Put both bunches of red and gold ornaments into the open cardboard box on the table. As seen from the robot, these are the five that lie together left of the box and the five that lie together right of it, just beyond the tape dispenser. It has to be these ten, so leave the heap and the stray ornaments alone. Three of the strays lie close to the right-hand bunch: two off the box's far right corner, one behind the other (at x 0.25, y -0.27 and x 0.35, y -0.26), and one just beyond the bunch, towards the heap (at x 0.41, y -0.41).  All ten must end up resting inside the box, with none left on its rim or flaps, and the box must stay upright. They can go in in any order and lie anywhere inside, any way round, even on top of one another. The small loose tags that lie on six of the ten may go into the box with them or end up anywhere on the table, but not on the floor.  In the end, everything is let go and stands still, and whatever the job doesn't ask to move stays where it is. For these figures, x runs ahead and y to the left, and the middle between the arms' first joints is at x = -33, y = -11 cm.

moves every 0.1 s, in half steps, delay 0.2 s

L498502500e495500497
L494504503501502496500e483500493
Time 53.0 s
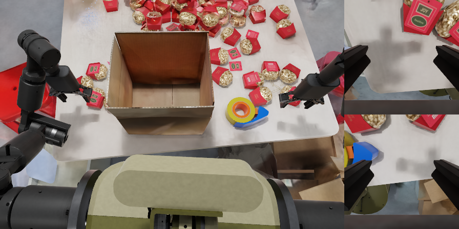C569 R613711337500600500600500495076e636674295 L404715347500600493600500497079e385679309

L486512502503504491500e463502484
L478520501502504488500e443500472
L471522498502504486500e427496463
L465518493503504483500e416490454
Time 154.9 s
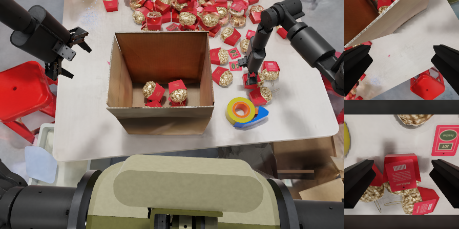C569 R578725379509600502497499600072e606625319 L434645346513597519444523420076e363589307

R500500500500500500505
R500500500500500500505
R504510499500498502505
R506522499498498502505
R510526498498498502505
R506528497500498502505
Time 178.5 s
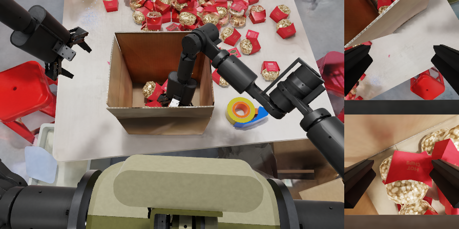C569 R500719332486596475410498543072e568640311 L434645346513597519444523420076e363589307

R500500500500500500505
R500500500500500500505
R500500500500500500505
R500500500500500500505
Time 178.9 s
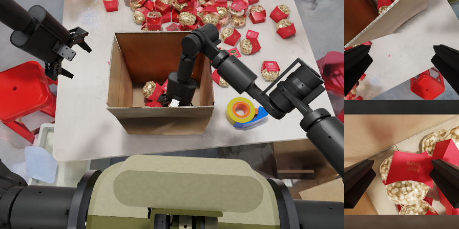C569 R500719332486596475410498543072e568640311 L434645346513597519444523420076e363589307

R500500500500500500505
R500500500500500500505
R500500500500500500505
R500500500500500500505
R500500500500500500505
R500500500500500500505
R500500500500500500505
R500500500500500500505
R500500500500500500505
R500500500500500500505
R499490504500504500505e502496502
R496464513500512502505e505482507
R491430522501520504505e512464512
R488398526501526504505e514446514
R488374526501532506505e519432515
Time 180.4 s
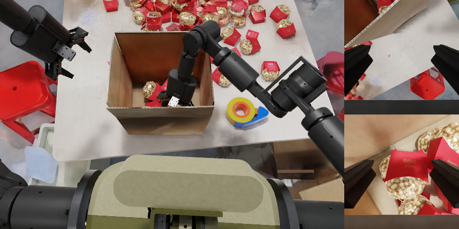C569 R499714334483596476413497549072e569638312 L434645346513597519444523420076e363589307

R489358522501534506505e525424514
R492350513499532506505e524420508
R492352501499530508505e523420504
R497364494499528506505e527428502
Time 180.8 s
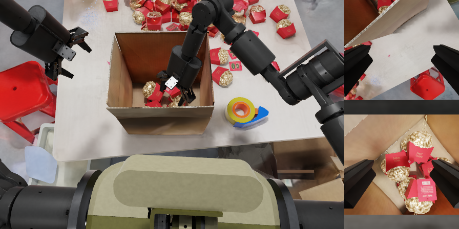C569 R497683338473595481430494571072e574622315 L434645346513597519444523420076e363589307

R500384488499522506505e520436497
R502412486499514504505e515452496
R502450490500508502505e508472497
R501480496500504500505e504490499
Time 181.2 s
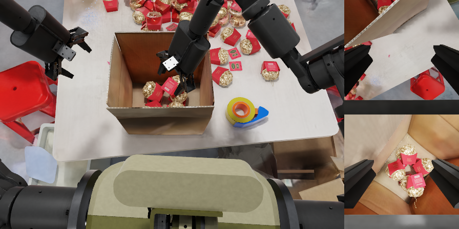C569 R496660337467593485443492582072e577610315 L434645346513597519444523420076e363589307

R500496500500500500505
R500500500500500500505
R500500500500500500505
R500500500500500500505
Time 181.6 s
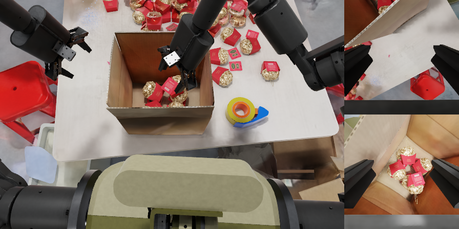C569 R497656336466593486445492583072e579606314 L434645346513597519444523420076e363589307

R509498507500504500505e509498503
R536490523495520497505e531490505
R571480539491538495505e558478507
R599474551491548493505e582472507
R611468551489554494505e591468502
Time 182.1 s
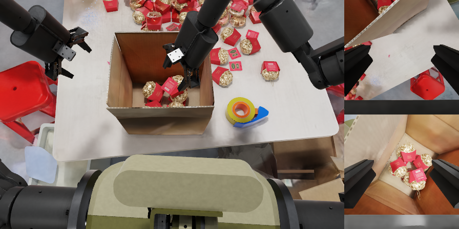C569 R502654339466593487454495589072e583605315 L434645346513597519444523420076e363589307

R616466545487558496505e595468497
R609468534486554498505e590472492
R589474523488542498505e569478489
R554484510494526499505e541484492
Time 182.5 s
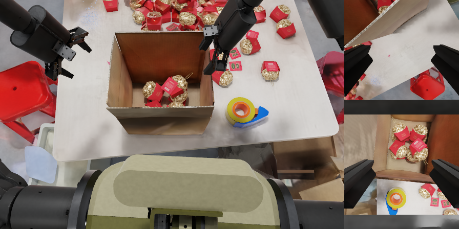C569 R525648349465593492494506600072e601599315 L434645346513597519444523420076e363589307

R521494503498508500505e517494495
R504500501500500500505
R500500500500500500505
R500500500500500500505
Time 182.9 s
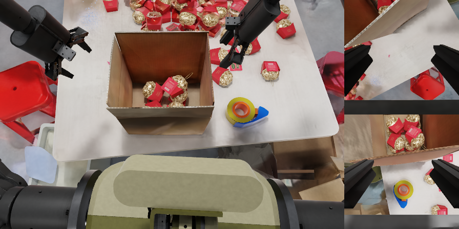C569 R535645351465593494510511599072e610596314 L434645346513597519444523420076e363589307

R500500500500500500505
R504510512498508500505e502504502
R514536540494526499505e509516505
R532572574491546497505e515530508
R555606603489566496505e528544510
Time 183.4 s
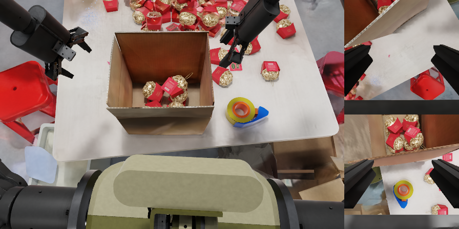C569 R535647353465593494515512598072e610597314 L434645346513597519444523420076e363589307

R584636620489580494505e534556511
R617664625489588492505e540564508
R644676617492590489505e541566504
R668678601496588485505e540566500
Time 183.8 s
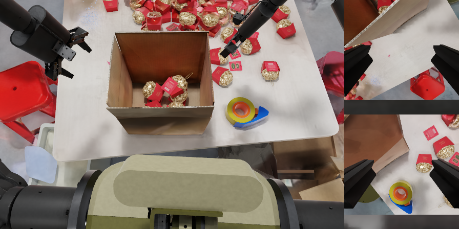C569 R549671376468594505563518576072e615607316 L434645346513597519444523420076e363589307

R678668577498582484505e536562498
R679652555501572484505e536556494
R661626535503558483505e529548493
R622588519504542487505e519534495
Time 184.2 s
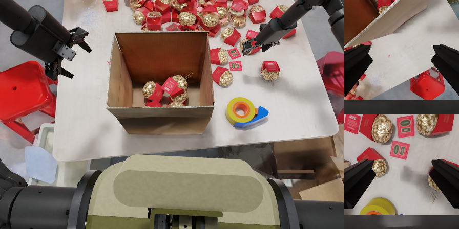C569 R585708396485597518597511520072e623620316 L434645346513597519444523420076e363589307

R574552509503524491505e512520496
R529520502502508498505e504508499
R504504499500502500505
R500500500500500500505
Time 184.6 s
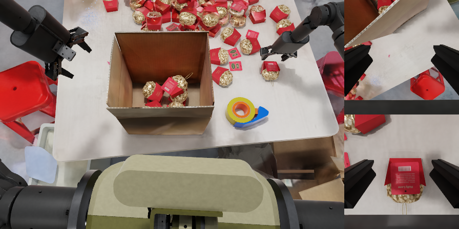C569 R608725400499598522600503493072e628627315 L434645346513597519444523420076e363589307

R500500500500500500505
R500500500500500500505
R500500500500500500505
R502512502500500500505
R505522505500500500505
R507526505500502500505
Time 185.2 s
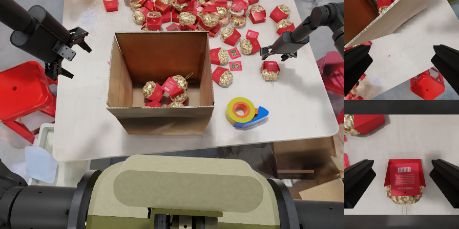C569 R608725400499597522600503493072e628627315 L434645346513597519444523420076e363589307

R502518502500500500505
R501518504500500500505
R499524506500500500505
R497526505500500500505
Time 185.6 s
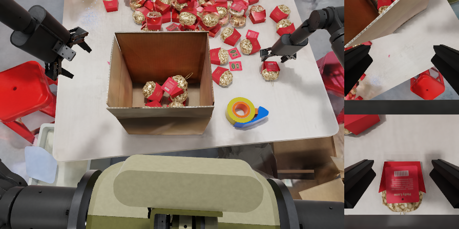C569 R609730401499597522600503492072e625630316 L434645346513597519444523420076e363589307

R499524504500500500505
R501522504500500500505
R499514494500500500505
R498506486500500500505
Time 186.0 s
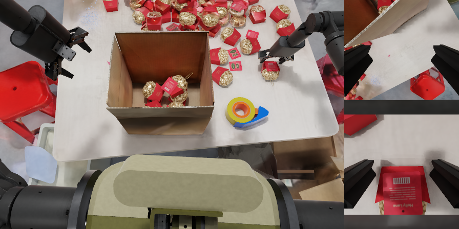C569 R609734402499597522600503492072e623633316 L434645346513597519444523420076e363589307

R498502484500500500505
R500502486500500500505
R501502492500500500505
R502500498500500500484
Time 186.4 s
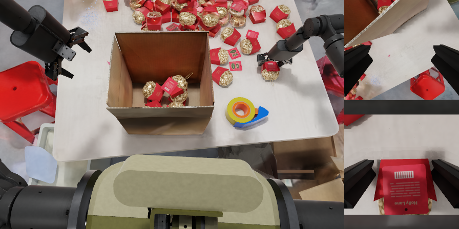C569 R608737399499598522600503492072e626633315 L434645346513597519444523420076e363589307

R502500500500500500484
R500500500500500500486
R500500500500500500491
R500500500500500500491
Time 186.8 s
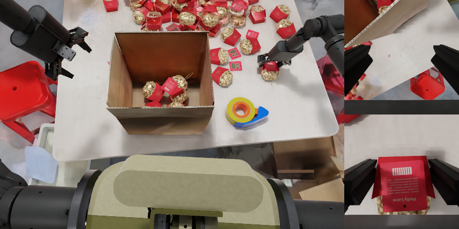C569 R608736399499598522600503492066e627633315 L434645346513597519444523420076e363589307

R500500500500500500492
R500488498508500499490
R501476496514500500490
R508472497518498499490
R503472495518498497490
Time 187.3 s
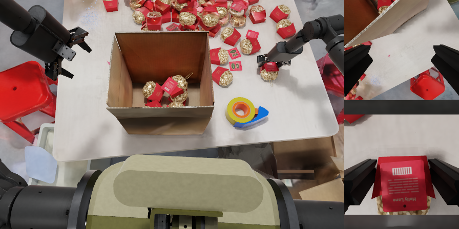C569 R607735398499597526600503492066e631631313 L434645346513597519444523420076e363589307

R506480497512500498490
R502490500
hold
hold
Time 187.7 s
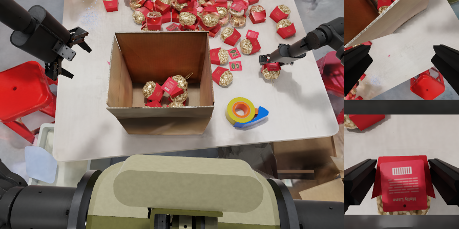C569 R608730398499594535600503493066e641626309 L434645346513597519444523420076e363589307

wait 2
R478480501500496502490e496492503
R416422505501486508490e487472506
R343346504504474514490e472446513
R293286484508460513490e461424512
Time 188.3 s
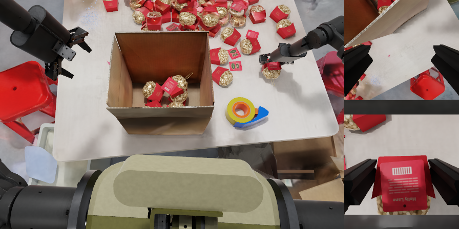C569 R605726398498593536600504495066e640624309 L434645346513597519444523420076e363589307

R282248449512448510490e455408507
R372344459509468505490e472442502
R393352438510466498490e471442498
R366296392515450494490e458416492
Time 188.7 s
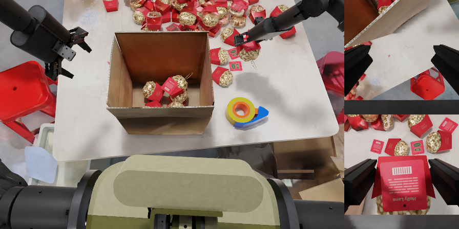C569 R564683393479590538596512525066e632609311 L434645346513597519444523420076e363589307

R367290373519448493490e455410485
R416344388518458487490e463428484
R459412430513474492490e480458487
R483466472506490497490e493484495
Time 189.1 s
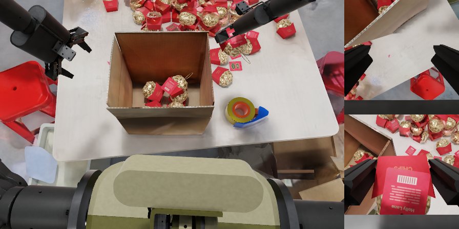C569 R540645371471587539583503555066e625594310 L434645346513597519444523420076e363589307

R497496494
hold
hold
hold
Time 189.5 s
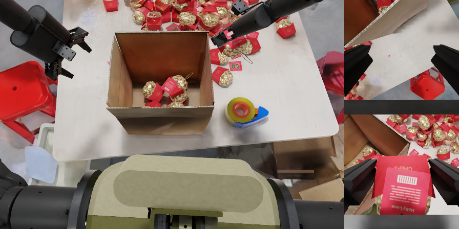C569 R536638365470586541579498562066e622590309 L434645346513597519444523420076e363589307

R477502494500496500490e485506508
R415506475501486504490e447522524
R350508449499478508490e405540537
R320508425498474512490e380552537
R335504419496476515490e389552526
R393500440496484511490e425538512
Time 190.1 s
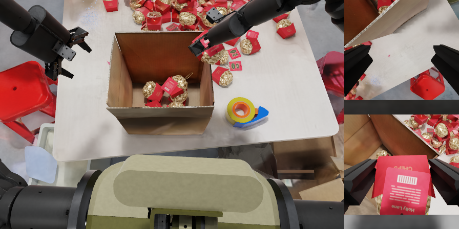C569 R515639357462585537571501570066e610595313 L434645346513597519444523420076e363589307

R459500474496492503490e468514503
R491500495
hold
hold
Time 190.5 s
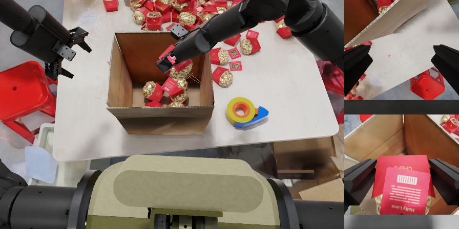C569 R496639347454583530564507577066e596602316 L434645346513597519444523420076e363589307

hold
R502544512495508497490e491520506
R505654532479524485490e464570514
R517768530467538469490e435618512
R530822499467540459490e419644501
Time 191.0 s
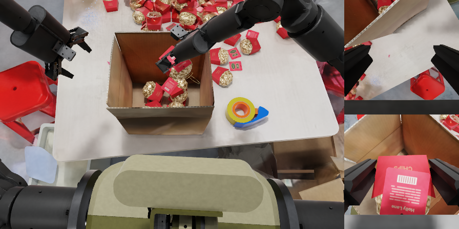C569 R496647350458586530568509573066e594607317 L434645346513597519444523420076e363589307

R537788468476532461490e427632485
R529684463486518474490e453586483
R511574480494506489490e478536491
R501512496
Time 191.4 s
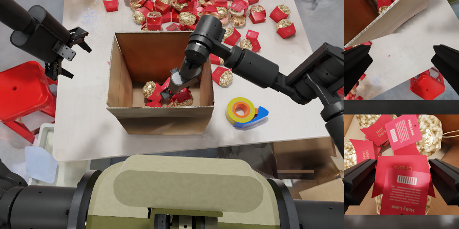C569 R504706349489598517586501551066e581631317 L434645346513597519444523420076e363589307

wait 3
R498502500
R500504502
R500504500
R500504500
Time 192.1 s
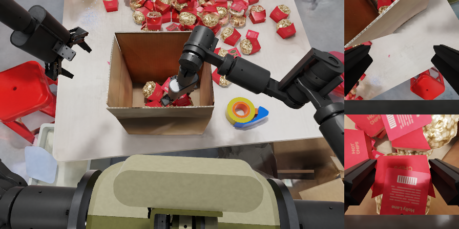C569 R504711348492598517587499550066e578634316 L434645346513597519444523420076e363589307

R500504500
R498504500500500500514
R498502500500500500512
R500500500500498500510
R500500500500498500507
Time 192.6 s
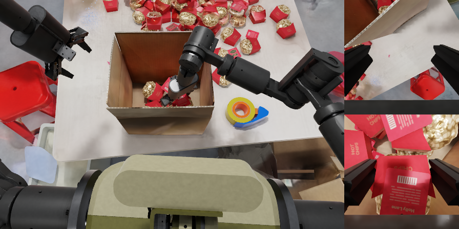C569 R504711348491598517587499550068e578635316 L434645346513597519444523420076e363589307

R500500500500500500505
R500500500500500500505
R500500500500500500505
R500500500500500500505
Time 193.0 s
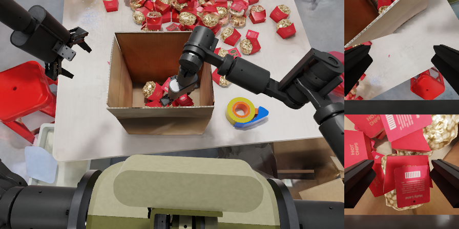C569 R504711348491598517587499550071e578634316 L434645346513597519444523420076e363589307

R500500500500500500505
R500500500500500500505
R500500500500500500505
R500500500500500500505
R500500500500500500505
R500500500500500500505
R500500500500500500505
R500500500500500500505
R500500500500500500505
R500500500500500500505
R500500500500500500505
R500500500500500500505
R498472510502502502505e498484502
R491394532505504505505e494440503
R478304542508504511505e490390500
R472248527511502517505e488360490
R471246496511498519505e488362476
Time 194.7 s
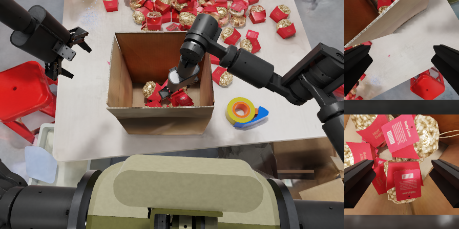C569 R503696353489598519588500548072e577626315 L434645346513597519444523420076e363589307

R473276472508494515505e489378467
R483358470506494509505e490420473
R494444487503498504505e498470488
R500490498500500500505
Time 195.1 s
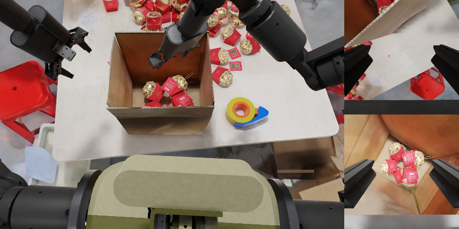C569 R496645350476594526586508551072e575600311 L434645346513597519444523420076e363589307

R502500500500500500505
R500500500500500500505
R500500500500500500505
R500500498500500500505
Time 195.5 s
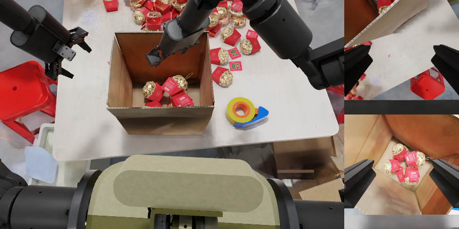C569 R496644350476594525586508551072e574597310 L434645346513597519444523420076e363589307

R500500500500500500505
R500500500500500500505
R500500500500500500505
R500500500500500500505
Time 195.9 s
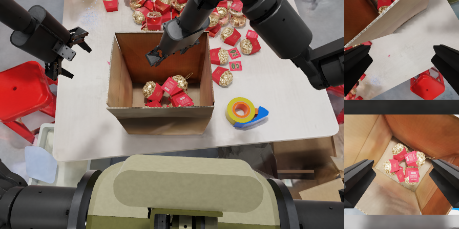C569 R496644350476594525586508551072e574597310 L434645346513597519444523420076e363589307

R500500500500500500505
R500500500500500500505
R500500500500500500505
R500500500500500500505
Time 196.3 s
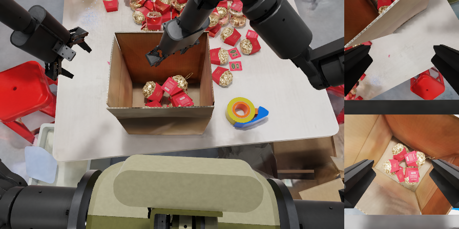C569 R496644350476594525586508551072e574597310 L434645346513597519444523420076e363589307

R500500500500500500505
R500500500500500500505
R500500500500500500505
R500500500500500500505
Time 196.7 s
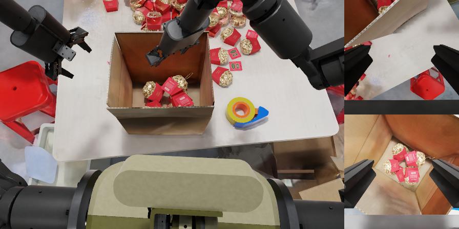C569 R496644350476594525586508551072e574597310 L434645346513597519444523420076e363589307

R500500500500500500505
done
